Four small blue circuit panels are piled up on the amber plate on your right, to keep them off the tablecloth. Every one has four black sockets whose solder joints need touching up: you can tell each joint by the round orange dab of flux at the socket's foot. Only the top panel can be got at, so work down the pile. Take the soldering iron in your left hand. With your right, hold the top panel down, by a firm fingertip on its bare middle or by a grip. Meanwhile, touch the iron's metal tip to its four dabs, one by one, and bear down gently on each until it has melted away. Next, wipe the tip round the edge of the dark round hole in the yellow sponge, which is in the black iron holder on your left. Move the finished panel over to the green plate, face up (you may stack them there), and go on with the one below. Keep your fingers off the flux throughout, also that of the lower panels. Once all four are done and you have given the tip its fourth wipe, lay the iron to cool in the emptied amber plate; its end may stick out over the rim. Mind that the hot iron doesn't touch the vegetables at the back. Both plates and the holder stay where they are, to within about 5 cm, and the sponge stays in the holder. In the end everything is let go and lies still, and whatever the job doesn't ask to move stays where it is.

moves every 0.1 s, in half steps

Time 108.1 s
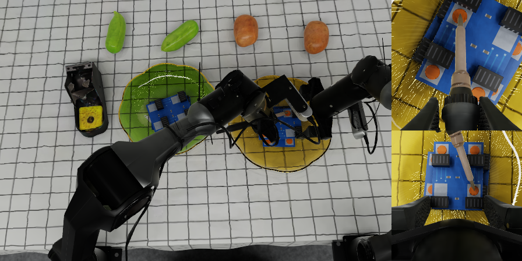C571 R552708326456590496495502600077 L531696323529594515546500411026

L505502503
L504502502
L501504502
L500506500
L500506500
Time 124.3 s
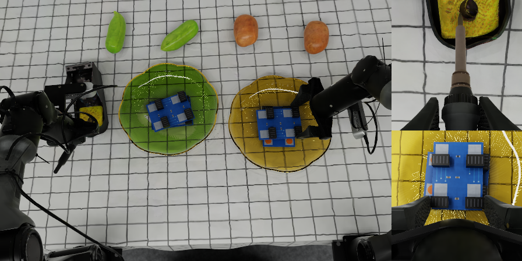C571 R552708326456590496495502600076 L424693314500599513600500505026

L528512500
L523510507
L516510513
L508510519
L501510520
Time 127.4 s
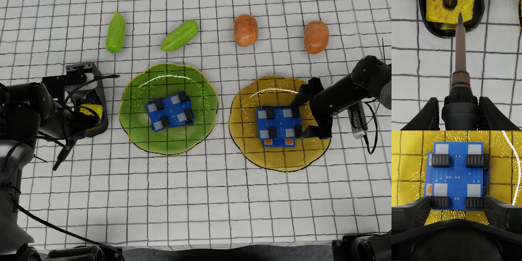C571 R552708326456590496495502600076 L428681313500599513600500506026

L502502496
L500502497
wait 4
R501482502
R501462502
R483440504
R463420504
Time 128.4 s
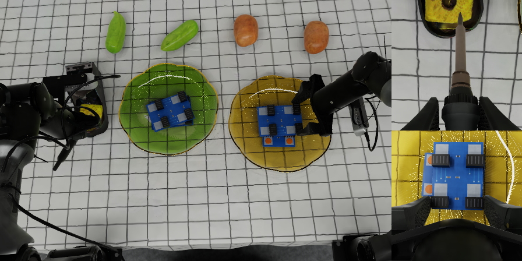C571 R552705328457590496496502600076 L428681313500599513600500506026

R436430503
R417450502
R410468503
R410474506
R411480510
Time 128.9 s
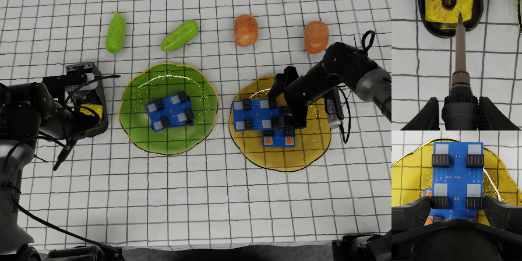C571 R536700329457590495495503600076 L428681313500599513600500506026

R410480513
R412480514
R412480514
R412480514
R410480513
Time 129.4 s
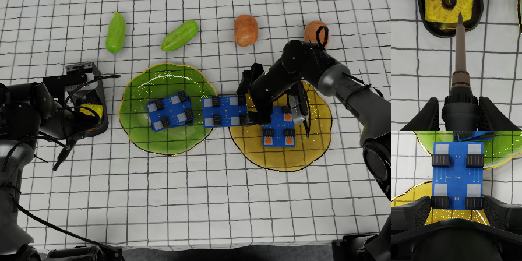C571 R517700332457590495495504600076 L428681313500599513600500506026

R410478513
R412478512
R412476512
R412476509
R415476506
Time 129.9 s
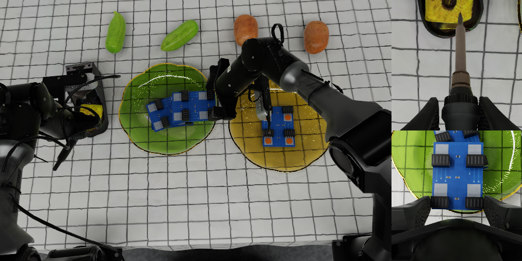C571 R499700336457590497496502600076 L428681313500599513600500506026

R443478499
R455484498
R460490498
R462492500
R465490498
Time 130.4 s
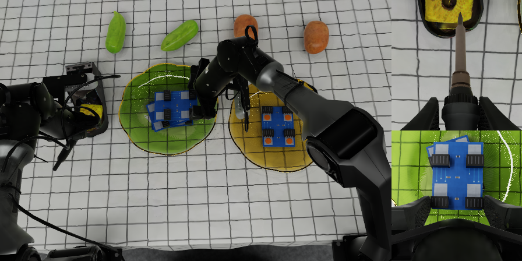C571 R489702338457590496496502600076 L428681313500599513600500506026

R475484494
R487486493
R495490494
R499492496
R499496496
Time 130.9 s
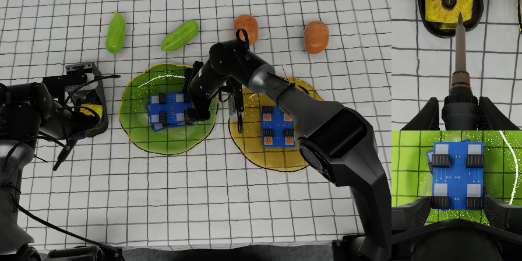C571 R486704337458591495496503600076 L428681313500599513600500506026

R501498494
R501502494
R501502494
R502500493
R504500492
R504500492
